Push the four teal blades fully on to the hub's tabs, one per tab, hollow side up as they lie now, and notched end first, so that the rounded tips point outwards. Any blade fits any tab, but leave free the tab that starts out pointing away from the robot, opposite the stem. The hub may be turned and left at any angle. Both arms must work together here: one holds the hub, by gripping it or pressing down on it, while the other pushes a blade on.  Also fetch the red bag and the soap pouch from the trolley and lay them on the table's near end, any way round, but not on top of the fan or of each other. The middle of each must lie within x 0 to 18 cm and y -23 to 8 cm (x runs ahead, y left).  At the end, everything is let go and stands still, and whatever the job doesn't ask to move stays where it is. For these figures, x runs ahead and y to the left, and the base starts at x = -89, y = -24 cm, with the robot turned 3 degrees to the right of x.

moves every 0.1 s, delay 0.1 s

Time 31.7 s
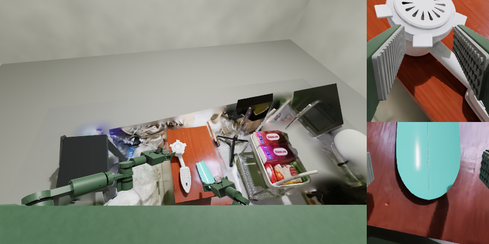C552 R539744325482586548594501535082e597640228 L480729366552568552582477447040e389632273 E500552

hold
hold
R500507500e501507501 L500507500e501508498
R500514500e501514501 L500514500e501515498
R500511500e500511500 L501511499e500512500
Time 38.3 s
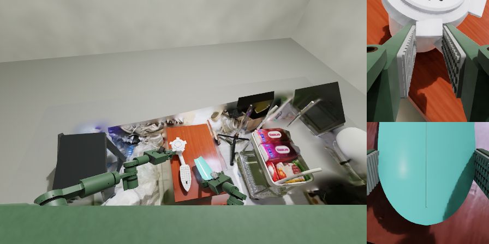C552 R536734334483585549588491546072e598637237 L484731372553567552581478446022e400630276 E500552

R469484526507483493490 L499501500500500500489
R475489523506488495490
R481494519504493497490e498496529
R488497512502496498490e502496525
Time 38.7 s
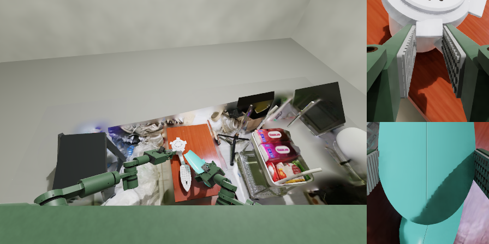C552 R525728344480582553576479561072e594637246 L484731372553567552581478446022e400629277 E500552

R496499509
R498500504
hold
hold
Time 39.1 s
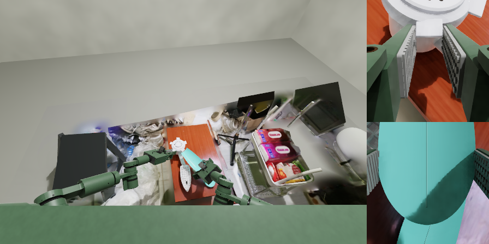C552 R522728347480582554574477563072e594635252 L484731372553567552581478446022e400629277 E500552

hold
R498497501498500501508
R496495502497500501500
R496497504
R496499504e505497514
R496500505e506496517
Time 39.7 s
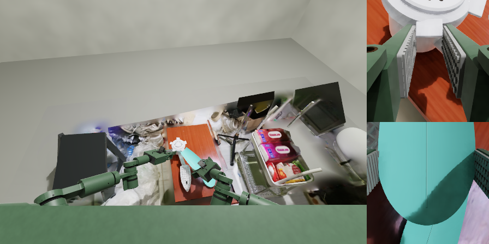C552 R521727348479583551575480563072e594635254 L484731372553567552581478446022e400629277 E500552

R498500507
R497501506500498500500
R496501506
R497501506
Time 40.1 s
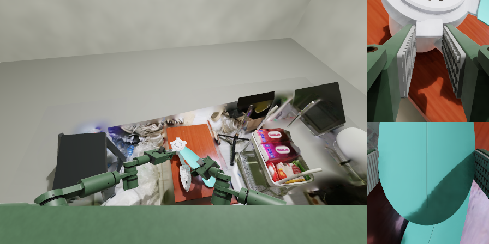C552 R520727350479583551574480564072e595633259 L484731372553567552581478446022e400629277 E500552

R496502505500499500500
R496502505500499500508e502496512
R497501505e503496513
R498500504
